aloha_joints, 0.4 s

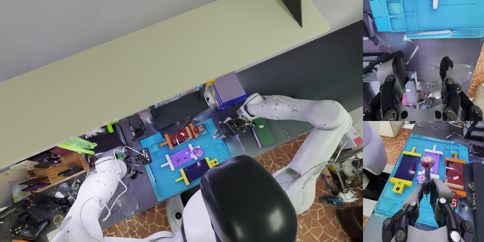R joints 43 -40 -77 -102 -50 -36 -51, 312 -154 182, -17 91 -39, 98 20 5, 12. L joints -63 -57 88 -115 23 -32 3, 338 258 160, 1 -30 -95, -100 3 -1, 56. Camera 190 89 1228, 24 -11 -96, -41 -91 0
[-1.108, -0.990, 1.536, -2.014, 0.403, -0.562, 0.045, 0.47, 0.759, -0.695, -1.349, -1.789, -0.879, -0.633, -0.889, 0.10]

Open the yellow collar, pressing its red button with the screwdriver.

[-0.904, -0.861, 1.478, -2.249, 0.464, -0.217, 0.027, 0.34, 0.741, -0.249, -1.622, -2.137, -0.928, -0.231, -0.712, 0.00]
